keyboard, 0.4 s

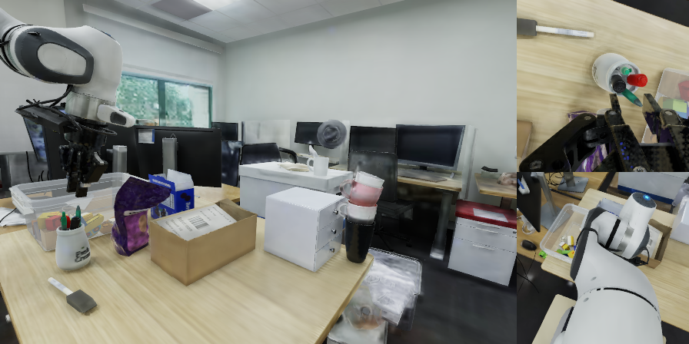R -415 163 562, -24 97 -2, -89 -21 40, 29. Camera 360, 1 19 98, 100 -3 0

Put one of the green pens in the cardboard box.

> a7 f7 s8 i3 e1 l1 x5
